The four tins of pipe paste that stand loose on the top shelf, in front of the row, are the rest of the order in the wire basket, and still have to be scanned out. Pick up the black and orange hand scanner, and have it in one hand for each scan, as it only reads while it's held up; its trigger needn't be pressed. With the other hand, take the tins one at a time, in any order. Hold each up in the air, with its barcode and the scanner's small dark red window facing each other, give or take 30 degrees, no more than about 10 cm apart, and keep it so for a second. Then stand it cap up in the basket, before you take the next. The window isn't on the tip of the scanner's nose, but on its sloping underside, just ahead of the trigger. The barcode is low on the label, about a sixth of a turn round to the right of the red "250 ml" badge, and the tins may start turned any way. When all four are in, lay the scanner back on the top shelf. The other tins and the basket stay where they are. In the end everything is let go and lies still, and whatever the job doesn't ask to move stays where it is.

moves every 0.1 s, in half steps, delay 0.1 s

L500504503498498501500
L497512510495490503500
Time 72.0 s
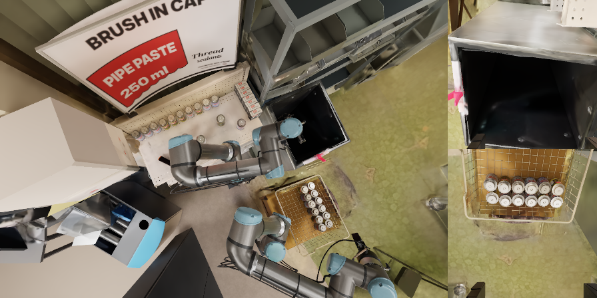C581 R664743172543588520458500591087 L596743313541588522454499589088

L495526521491478509500
L491542536488462514500
L484558550482448520500
L478576565479432525500
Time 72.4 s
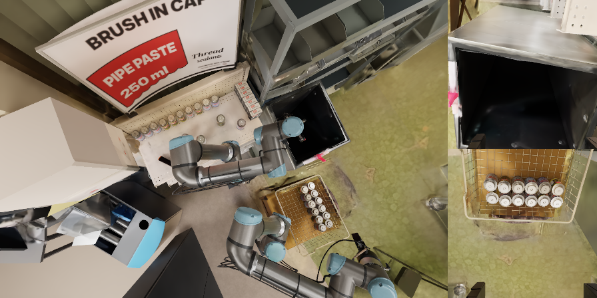C581 R664743172543588520458500591087 L596746316537590522447500585088

L467592578475418530500
L457604587474404533500
L442614595475392537500
L429622597475384540500
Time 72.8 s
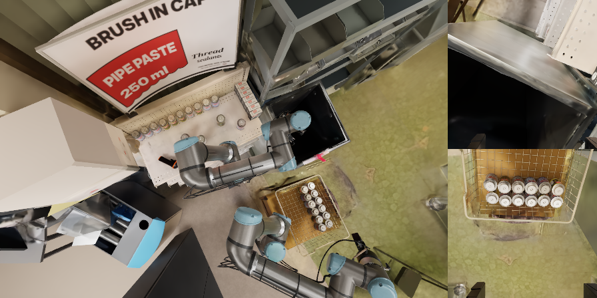C581 R664743172543588520458500591087 L592756324519596522423500564088

L416626599477378543500
L404628596481374546500
L393626591483372549500
L385624584487374551500
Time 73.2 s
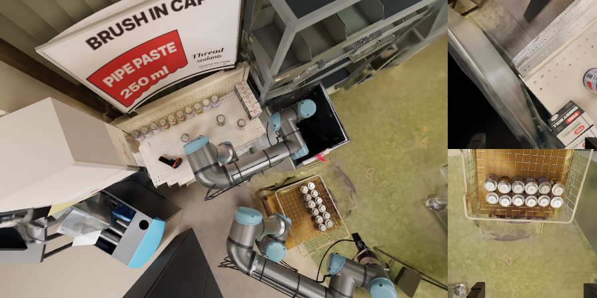C581 R664743172543588520458500591087 L583771336491599515403489520088

L380618576490376551500
L377610565493384552500
L379602554496392552500
L386590544499402550500
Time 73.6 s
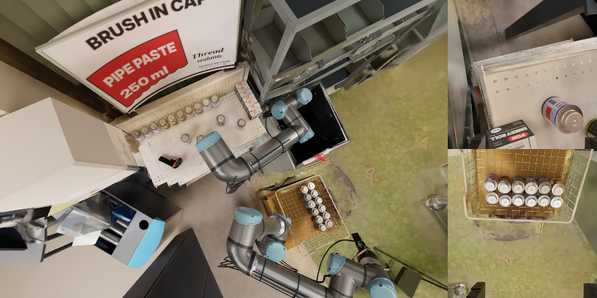C581 R664743172543588520458500591087 L569786346467594498410468471088

L395580535499414547500
L409566528500426542500
L425552519500442534500
L446536514500458524500
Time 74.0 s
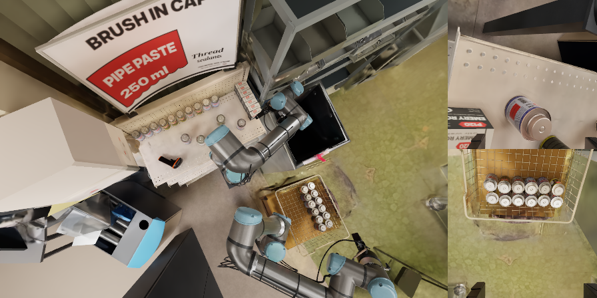C581 R664743172543588520458500591087 L556796350453586482435452441088

L464524508502474516500
L479512505501484509500
L490506503501492504500
L494502502
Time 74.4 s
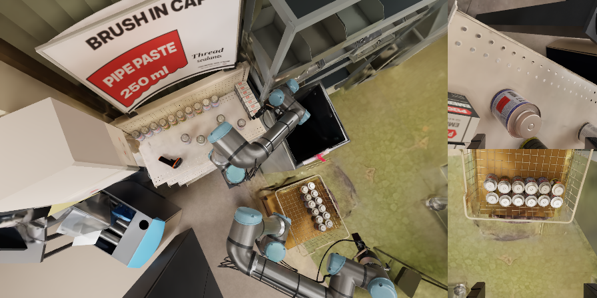C581 R664743172543588520458500591087 L551799351449582476448448433088

hold
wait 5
R496506505
R487520519500498507500
R472542540499498516500
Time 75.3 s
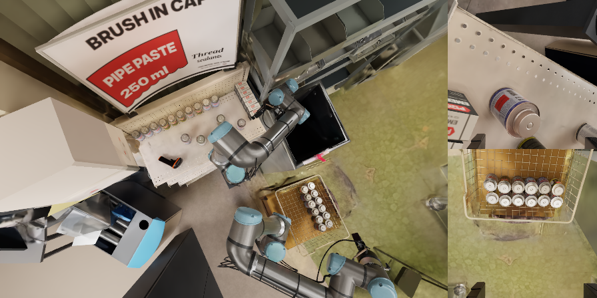C581 R663743172543588520458500591087 L550800352448582475449447432088

R451568562497496524500
R427598584494496533500
R402620600490494541500
R376638608484492546500
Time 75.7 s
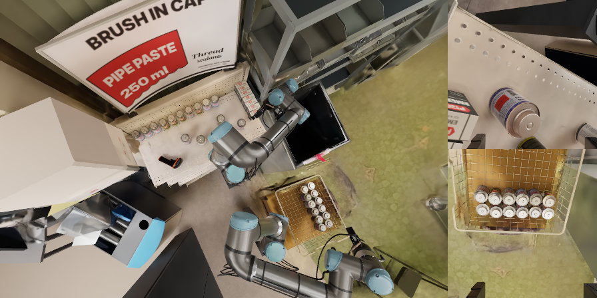C581 R658750179535592520457497590087 L550800352448582475449447432088

R353650607475492547500
R334654598465490544500
R321654583455488540500
R314648563449486532500
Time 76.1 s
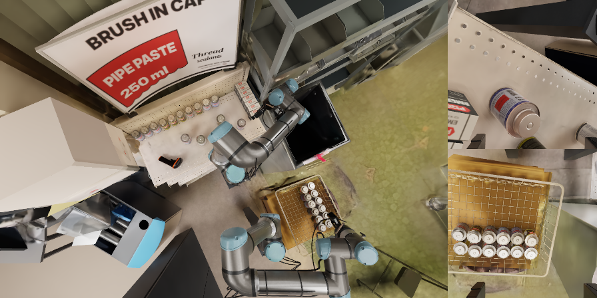C581 R642768192516598512455496589087 L550800352448582475449447432088

R315636543445484522500
R325624524443482513500
R340608506446482504500
R361592494450482496500
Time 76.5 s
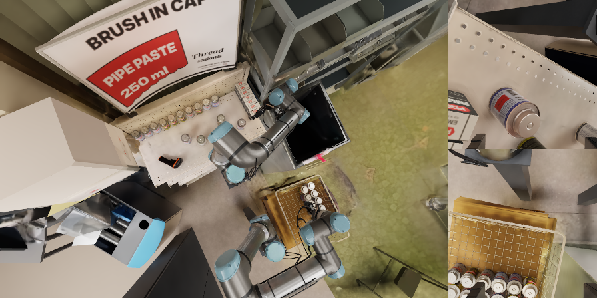C581 R620785199504599491449510585087 L550800352448582475449447432088

R385574486457482491500
R410558483466484490500
R435540485474488491500
R460526489483492493500
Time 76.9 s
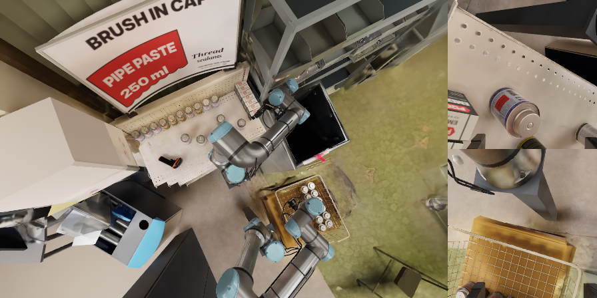C581 R605794198508596473444526578087 L550800352448582475449447432088

R477516492489496495500
R489508495493498497500
R495504496
R497502500
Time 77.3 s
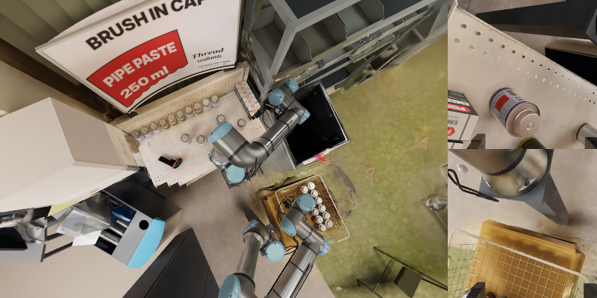C581 R601796197511594468442532575087 L550800352448582475449447432088

hold
R495502503
R485500513503498500500
R469496529
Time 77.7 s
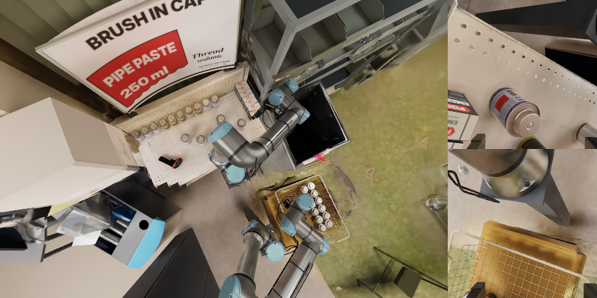C581 R601797197511594467442533575087 L550800352448582475449447432088

R446494548506498498500
R419490565509498499500
R389488579510498497500
R358486587510498497500
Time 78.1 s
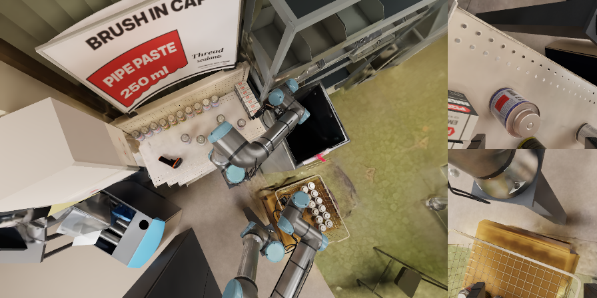C581 R595796202512594469442532575087 L550800352448582475449447432088

R326486587512498499500
R297484581512498499500
R271484565510498500500
R248484542510498500500
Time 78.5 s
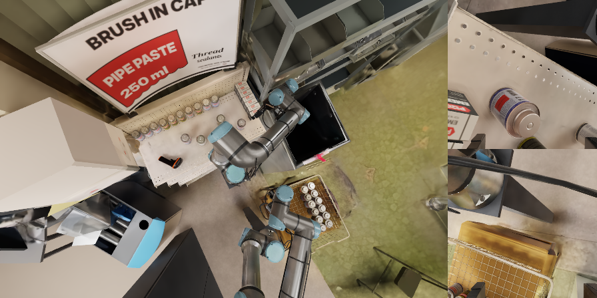C581 R576795212513596473441529576087 L550800352448582475449447432088

R301488524506498501500
R290488502
R280488480
R259486455
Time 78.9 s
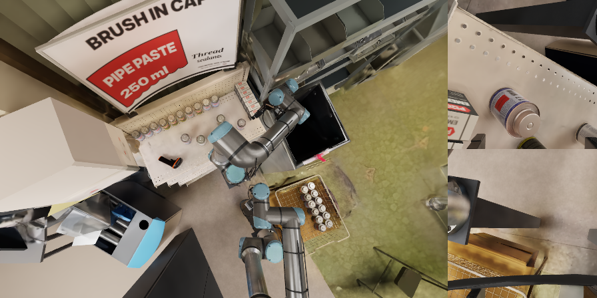C581 R549793216513596476441527576087 L550800352448582475449447432088

R245486428502500499500
R303490437
R309490418
R320492402499498498500
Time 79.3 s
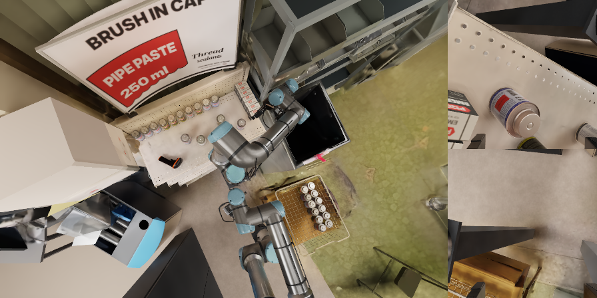C581 R521792210514596477441527576087 L550800352448582475449447432088

R323492386498498497500
R333492376
R355494380
R383494394498500497500
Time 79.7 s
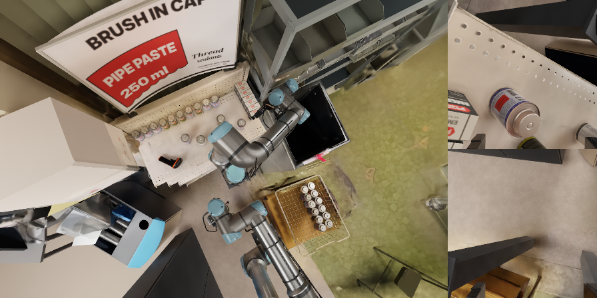C581 R500791197515596476440528575087 L550800352448582475449447432088

R416496420
R447496447
R468496469
R484496484
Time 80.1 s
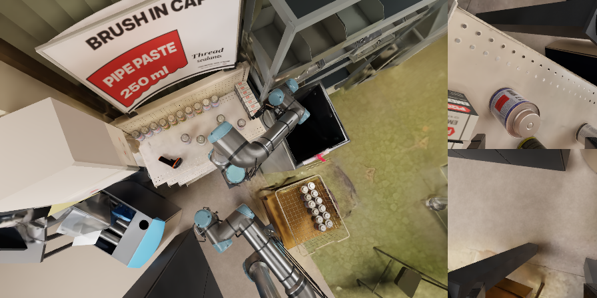C581 R489791187517595475441530575087 L550800352448582475449447432088

R491498494
R496498498
hold
hold
